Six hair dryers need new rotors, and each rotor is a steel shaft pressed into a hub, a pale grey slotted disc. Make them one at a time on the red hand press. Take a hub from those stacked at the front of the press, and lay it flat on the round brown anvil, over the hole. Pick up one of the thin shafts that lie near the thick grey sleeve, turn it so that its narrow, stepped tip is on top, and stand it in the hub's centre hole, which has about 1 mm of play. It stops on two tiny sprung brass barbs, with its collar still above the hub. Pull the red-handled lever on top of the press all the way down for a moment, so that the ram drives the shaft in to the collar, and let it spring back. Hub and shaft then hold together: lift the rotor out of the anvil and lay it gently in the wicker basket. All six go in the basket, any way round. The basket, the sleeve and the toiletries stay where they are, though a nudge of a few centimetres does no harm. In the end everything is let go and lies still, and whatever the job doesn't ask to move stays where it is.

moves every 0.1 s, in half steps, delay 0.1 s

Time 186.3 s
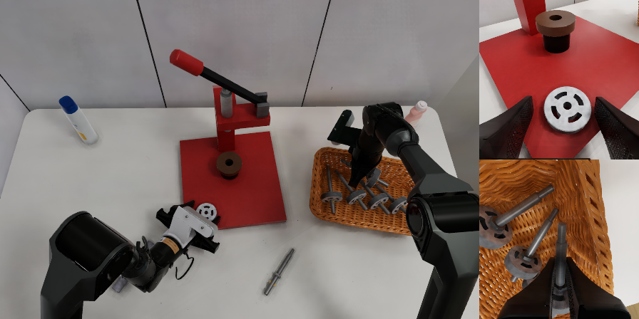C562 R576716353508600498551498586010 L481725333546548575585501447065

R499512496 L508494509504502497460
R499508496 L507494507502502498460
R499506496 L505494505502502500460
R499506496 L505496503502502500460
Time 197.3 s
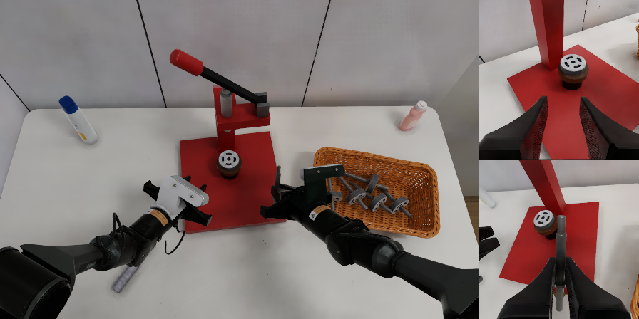C562 R521695335455556570589531533010 L477703341545546577586501449035

R499472527526496499490
R499478516516498501490
R500482510511500502490
R500484508508498500490
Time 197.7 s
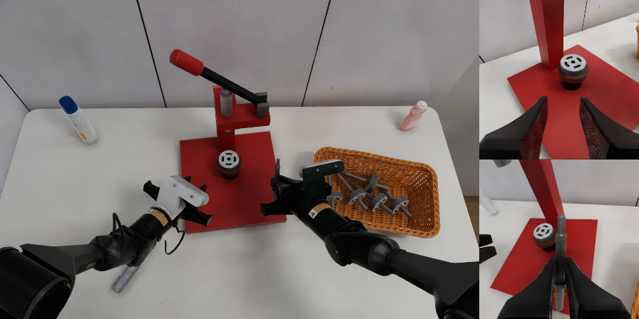C562 R521693339455548575589525537010 L477703341545546577586501449035

R499484506506498501490
R499484506507500503490
R497486507507500503490
R497486505
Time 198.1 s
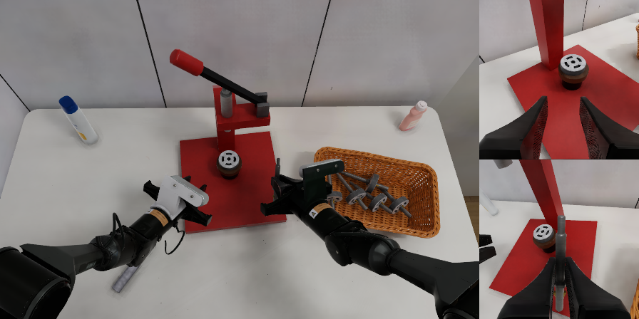C562 R521692339455547576589525538010 L477703341545546577586501449035

R498492502
R498496500
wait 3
R492496510506498499490
R485496519514496499490
